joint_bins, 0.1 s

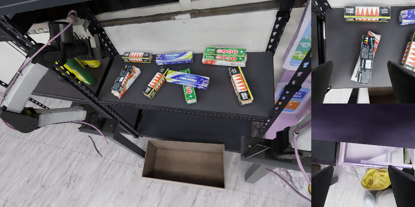R joints -92 93 89 -90 -57 -97, 112 -678 223, 84 0 -54, 2 -100 3, 87. L joints -24 54 67 -52 -18 -13, 251 334 266, 81 -3 -59, -4 -100 -1, 87. Camera -224 -226 732, 42 38 -82, 25 -92 -30

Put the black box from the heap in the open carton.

128 128 128 128 128 128 255 120 120 118 128 122 123 255
